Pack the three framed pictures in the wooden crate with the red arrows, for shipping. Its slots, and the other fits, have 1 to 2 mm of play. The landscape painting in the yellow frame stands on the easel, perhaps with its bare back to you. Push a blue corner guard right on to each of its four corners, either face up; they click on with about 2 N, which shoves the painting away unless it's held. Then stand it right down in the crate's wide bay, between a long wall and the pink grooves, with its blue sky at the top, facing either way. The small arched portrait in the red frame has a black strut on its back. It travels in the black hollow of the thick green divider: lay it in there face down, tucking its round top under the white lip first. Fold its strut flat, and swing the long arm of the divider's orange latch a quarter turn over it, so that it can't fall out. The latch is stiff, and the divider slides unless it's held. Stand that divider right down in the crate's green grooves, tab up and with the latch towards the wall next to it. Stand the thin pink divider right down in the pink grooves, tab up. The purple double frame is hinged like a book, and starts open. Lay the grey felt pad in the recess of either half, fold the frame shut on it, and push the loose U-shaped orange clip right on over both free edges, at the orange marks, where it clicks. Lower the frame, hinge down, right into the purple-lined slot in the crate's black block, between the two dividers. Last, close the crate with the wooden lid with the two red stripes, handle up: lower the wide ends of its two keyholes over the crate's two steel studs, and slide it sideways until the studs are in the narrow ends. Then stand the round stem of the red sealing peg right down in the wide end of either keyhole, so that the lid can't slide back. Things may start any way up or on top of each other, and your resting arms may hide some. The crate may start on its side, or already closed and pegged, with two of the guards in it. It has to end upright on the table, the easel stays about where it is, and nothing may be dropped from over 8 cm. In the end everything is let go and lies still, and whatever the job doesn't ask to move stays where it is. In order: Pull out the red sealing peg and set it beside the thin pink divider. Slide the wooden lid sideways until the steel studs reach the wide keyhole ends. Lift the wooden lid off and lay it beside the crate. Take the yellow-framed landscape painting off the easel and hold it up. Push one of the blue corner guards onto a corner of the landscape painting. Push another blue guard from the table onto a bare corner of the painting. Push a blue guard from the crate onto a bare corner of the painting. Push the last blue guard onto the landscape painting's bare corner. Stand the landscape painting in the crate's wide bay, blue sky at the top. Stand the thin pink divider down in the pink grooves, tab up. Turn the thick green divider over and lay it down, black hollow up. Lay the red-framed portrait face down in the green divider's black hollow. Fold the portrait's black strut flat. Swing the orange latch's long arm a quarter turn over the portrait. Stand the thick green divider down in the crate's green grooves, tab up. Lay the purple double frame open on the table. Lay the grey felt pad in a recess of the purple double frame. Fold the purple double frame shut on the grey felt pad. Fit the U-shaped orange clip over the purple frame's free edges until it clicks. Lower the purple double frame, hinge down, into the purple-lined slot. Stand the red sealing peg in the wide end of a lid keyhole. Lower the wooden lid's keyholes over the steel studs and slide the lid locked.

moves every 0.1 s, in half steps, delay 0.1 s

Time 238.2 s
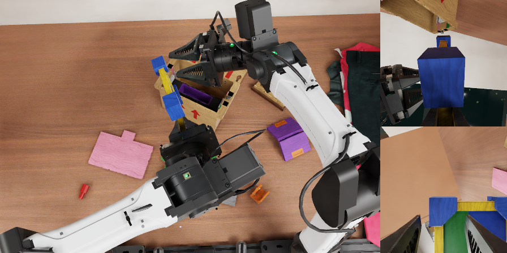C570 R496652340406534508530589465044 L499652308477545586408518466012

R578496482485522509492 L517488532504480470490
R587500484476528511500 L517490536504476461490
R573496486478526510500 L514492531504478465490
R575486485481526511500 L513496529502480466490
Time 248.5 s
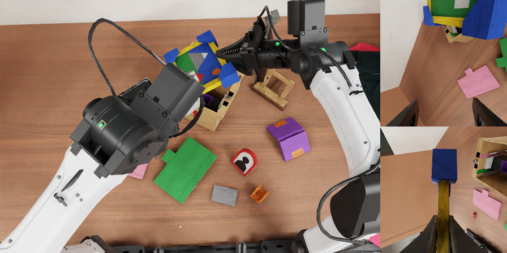C570 R518652346413543523539590480012 L481645312487579560556556439056

R495484518542482481490 L467564482487484471500
R496486515542482481490 L471568485488484470500
R496488515540482482490 L468576484485484472500
R495488518539482480490 L474580486485484472500
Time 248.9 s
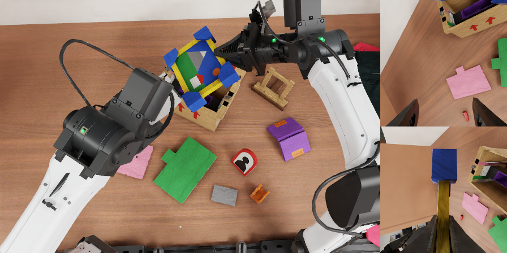C570 R518652347414547522547588495012 L474653312490582556568547444056

R495490518539482480490 L477584489487484471500
R495490518539482480490 L477586489487484471500
R498490514533486485490 L487562486488490479500
R498490514531486486490 L490562487488492479500
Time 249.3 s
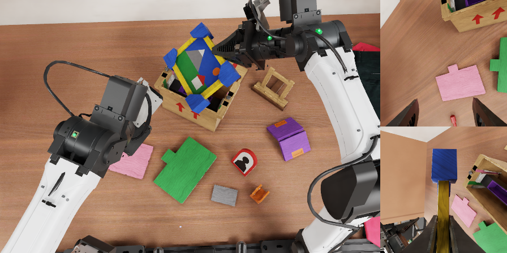C570 R517651348417551522554583511012 L468666312494586551579536450056

R497492512530484484490 L488570492492490477500
R496492515534482482490 L481586491488486475500
R498492514529486487490 L490566487489492481500
R498494514530486484490 L495564489491492480500
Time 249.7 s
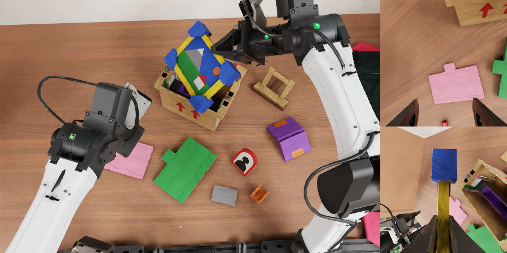C570 R516652349419555521559577525012 L463679313497588547586526456056

R497494512530484484490 L494570496492492477500
R495494513534482482490 L487586495487488477500
R497494512528486485490 L493570490487492482500
R498494514528486485490 L496576491486492480500
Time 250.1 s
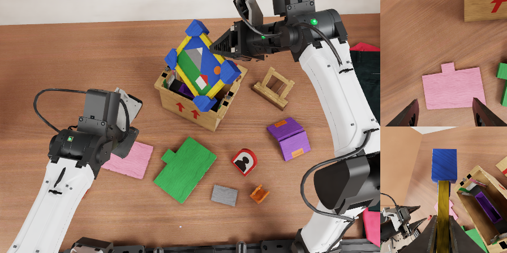C570 R516652349422558522562570535012 L460687314501588547590520461056

R498496514530484484490 L493584494487490477500
R498496514531482481490 L489598494485488476500
R497496512526486486490 L497580488484492481500
R498496514530486484490 L501578493487494482500
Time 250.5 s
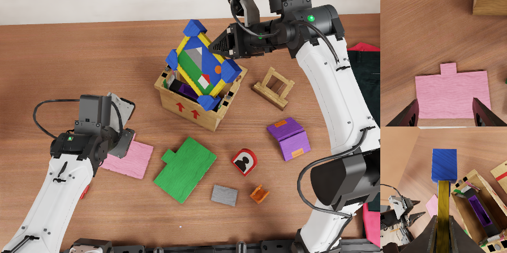C570 R515652350425562522564561546012 L457698316504589545594512467056

R498496514532484483490 L502580504489494481500
R497496517533482480490 L499592503487492482500
R495498518537478476490 L509582500487496486500
R496502520543476474490 L519562502490500489500
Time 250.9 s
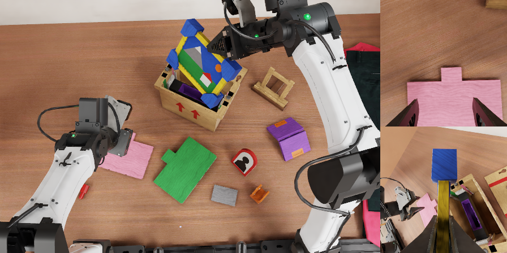C570 R514652351428565524564551558012 L455710320507590543596506472056

R495502522546474472490 L519538498493502490500
R496502524550474470490 L517526490494502492500
R499500518550472470490 L516518486494502492500
R503500512549472468490 L515516484494502492500
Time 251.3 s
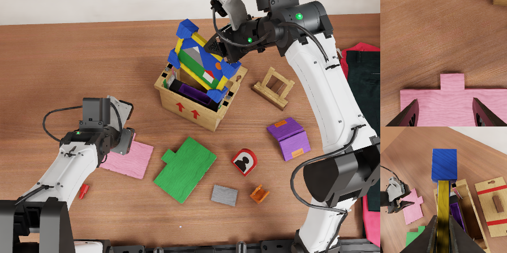C570 R513654353433569527561530573012 L455714322508590543596505472056

R503512512547472467490 L514518483492502493500
R500522515547474467490 L514518483492504493500
R505528511534480473490 L511514486493502494500
R509522505524488480490 L508508490
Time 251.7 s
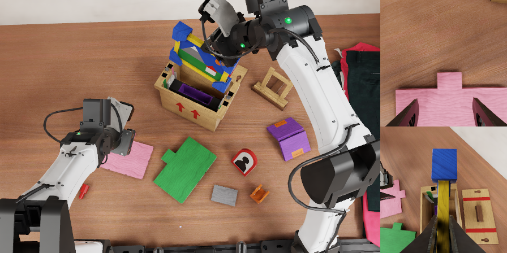C570 R512658355438572532552507585012 L456715321510591541596503472056

R511508504518492487490 L504504494
R509502500514496491490 L502504495
R506496499513496494490
R504496500511498495490
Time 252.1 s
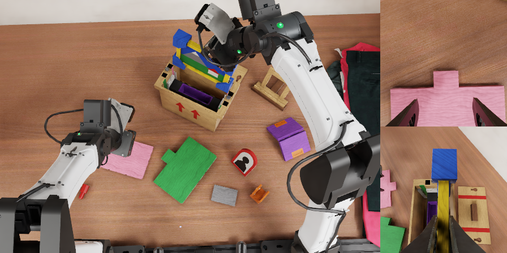C570 R512664356441574532549501587012 L457716320511591540596501472056

R504494498511498495490
R504494498512498497490
R505490497512498497490
R507484497510498498490
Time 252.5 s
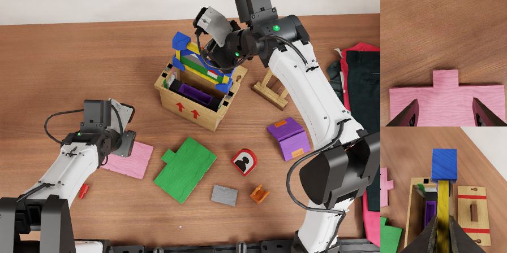C570 R511667357442574533548499588012 L457716320511591540596501472056

R509482496509498496490
R509482496509498496490
R509482496509498496490
R509482496509498496490
R509482496507500497490
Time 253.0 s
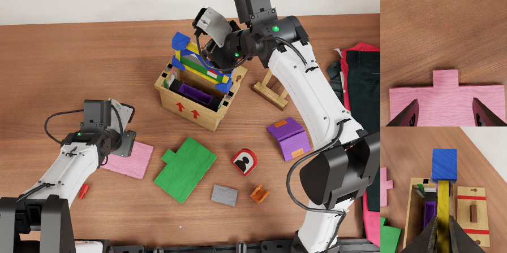C570 R512666357442574533547497588012 L457716320511591540596501472056

R507484497506500499490
R503488497
R502494499
hold
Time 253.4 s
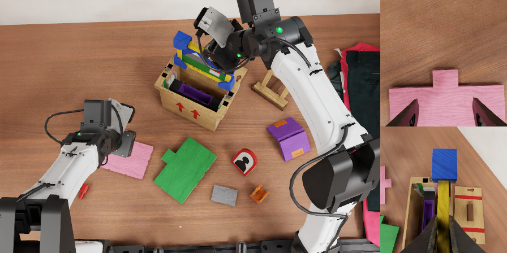C570 R512664356443574535547495588012 L457716320511591540596501472056

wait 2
R497504508
R495508513496502502490
R490494507496504500490 L499490503504500500500
R484482503494506501490 L499480507509500500500
R461470492489514505490 L505474496514498502460
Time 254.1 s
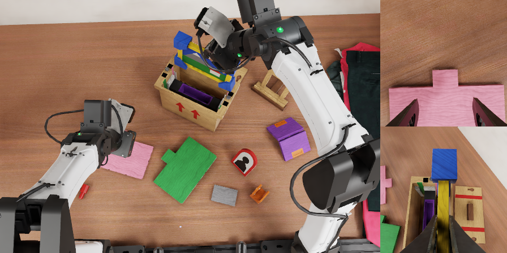C570 R513663355443574535547495588012 L457716320511591540596501472056

R438468480482520508490 L510466484520498504460
R437480478477522508490 L510464484522496505472
R432490481472530511490 L514454478532492507490
R429504484467538511490 L519448465538488511500
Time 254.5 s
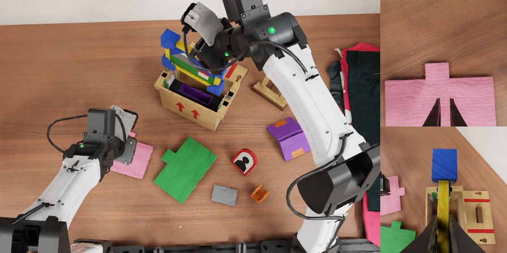C570 R503654349442574534553502585012 L460714315510588547596505471003

R446518494470534507490 L512456473531488510500
R445530495468536508490 L509452482535484510500
R444536497466540507490 L513452481541482512500
R439556502459544508490 L522444477545480512500
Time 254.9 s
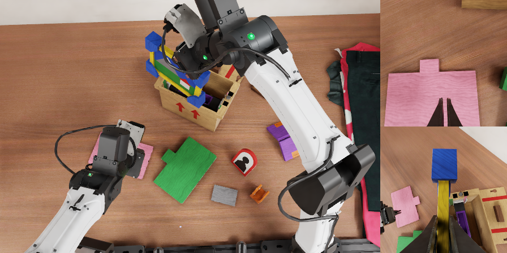C570 R495655345443576533563514577012 L465709309505580559595514473003

R434574500455546508490 L519438484548476513500
R455566508465536505490 L501452497537474509500
R458568515467538504490 L499458503536472512500
R456568518467540509490 L506460504538474515500
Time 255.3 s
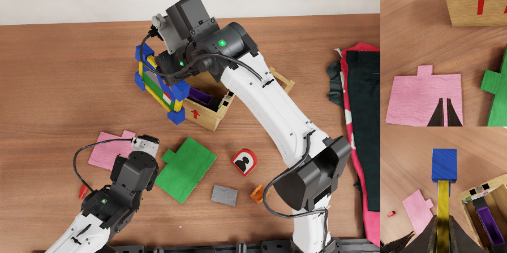C570 R487663343447580528574528561012 L471703305499568574595525479003

R450578530466542511490 L523446511544476515500
R450592534465544510490 L524434520548472513500
R465576529472534506490 L510440522539474508500
R474548525481528507490 L511428533539476504500
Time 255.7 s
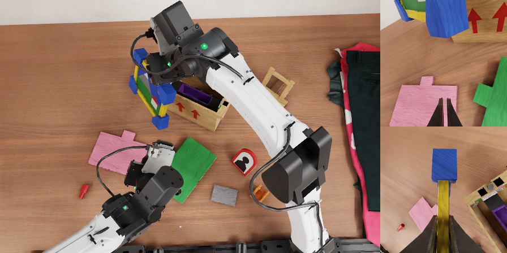C570 R481675346448582525583540539012 L478699305489552585592537489003

R479520521490520507490 L520418544541480499500
R481512520493518508490 L527420545537484498500
R482516519494514505490 L521432536530486504500
R482518519495512504490 L515442528524488504500
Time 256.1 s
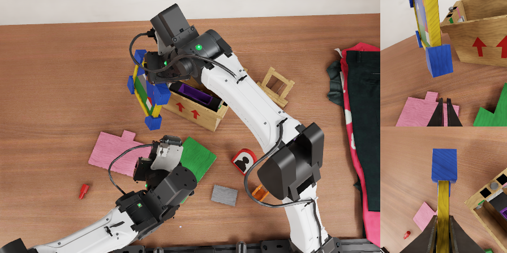C570 R480675347447581526584544532012 L482693310484539591593537501003

R483520517496508502490 L504460522516492506500
R484520514496506502490 L496472520511492506500
R486522513 L493482519509494505500
R486522513 L490488516507494506500
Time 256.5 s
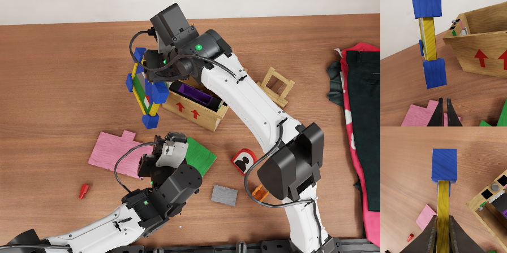C570 R479674348447580527584546530012 L483690312481533593592539505003

R488522512 L484494514505494506500
R490522507 L480500514504494509500
R494512505 L478504510502494510500
R495500503 L481502507502494508500
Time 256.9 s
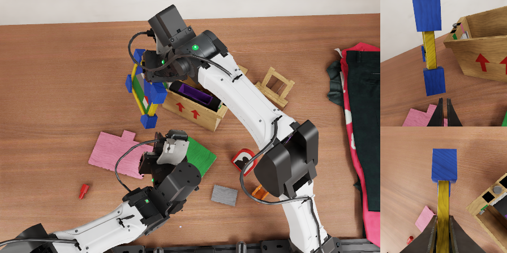C570 R478678349447581526584546528012 L483690314481531593592540506003

R499496503 L485498505503496505500
L487494506503496503500
L487494506502494504500
L489494505501494502500
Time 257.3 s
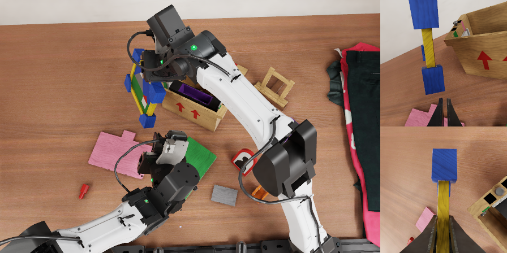C570 R477678349447580527584546527012 L482691314480530593591542506003

L489492505
L492490506
L495490504
L499490503
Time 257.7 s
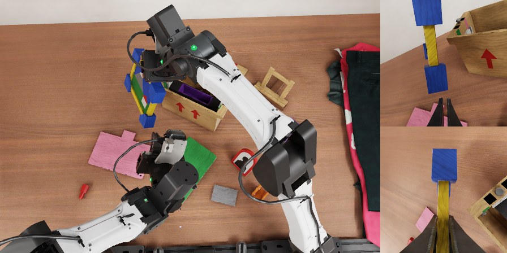C570 R477677349447580527584546527012 L481691314478530593590543508003

L501492502
L503492503
L503492503
L503492503
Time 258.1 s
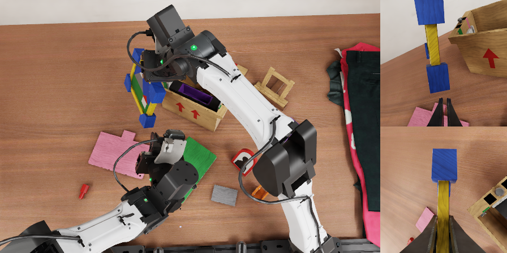C570 R477677349447580527584546528012 L481691314477530593590543508003

L503492503
L503492503
L503494501
hold
hold
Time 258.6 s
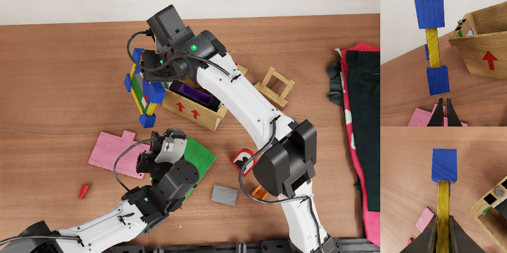C570 R477677349447580527584546527012 L481691314477530593590543508003

hold
hold
hold
hold
hold
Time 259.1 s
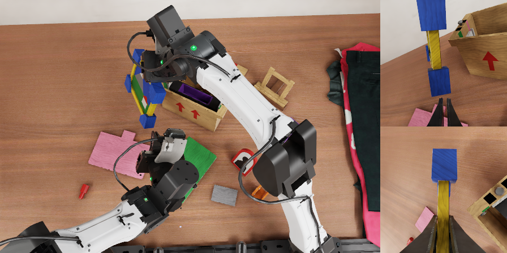C570 R477678349447581527584546527012 L481690314477530593590543508003

hold
L496504506
L491508513
R500496500 L485516520
R500496500 L483532521495502504500
L485542516491506509500
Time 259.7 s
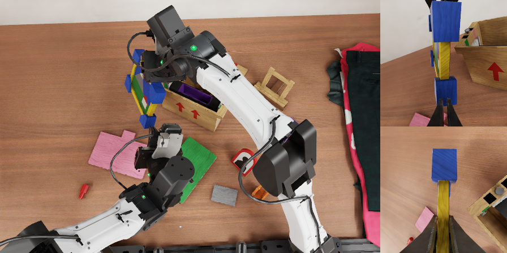C570 R477678349447581527584546527012 L479688318476526593592537513003

R499496498 L487548510488506512500
R497498495500498500490 L487544506488506512500
R498500490497498499490 L488544503488506512500
R496500486496496500490 L487540501489506510500
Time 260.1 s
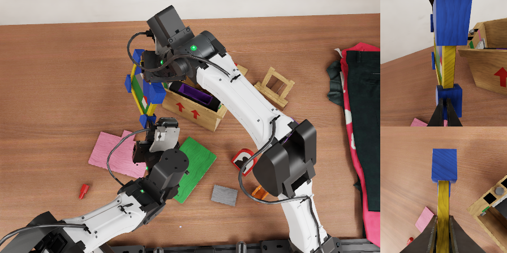C570 R477678349447581527585546527012 L478689321475526593592537514003

R493502481494496501490 L485542500489504510500
R493502475493494499490 L486540498489504510500
R490502469489492501490 L482540495490502511500
R488502468490492502490 L481538493488500512500
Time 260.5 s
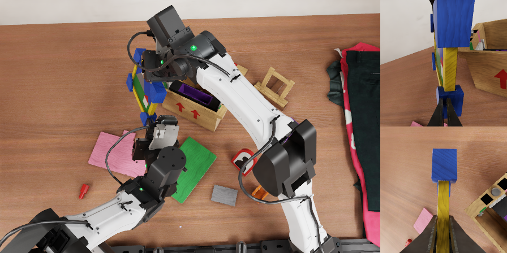C570 R478678350449581528585545527012 L478689323477526594592536513003

R487500471491492504490 L481538491488500512500
R488500468490492502490 L486528489491500509500
R488502468490492502490 L491520486494502507500
R490498478493494503490 L500518480494504507500
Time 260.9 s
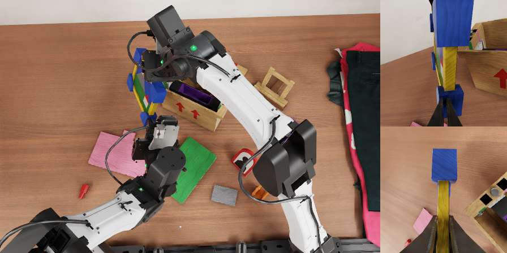C570 R478678350449581528586544527012 L478689323477526594592537512003

R491496486495494503490 L503516474494504505500
R492494493497496503490 L503516472495504504500
R493490503502498504490 L503514474
R494490505 L501518478
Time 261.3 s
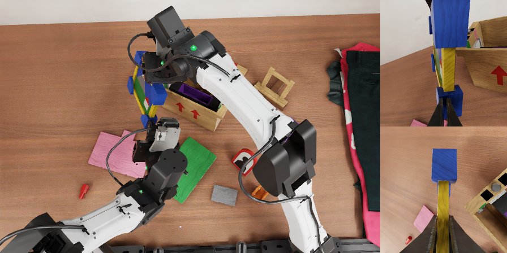C570 R478679348449582526585545526012 L479689321478527594592538511003

R494490507 L496526478494502505500
R494490507 L494530477493500508500
R494490507 L493534475491500509500
R494490507 L494532477493500508500
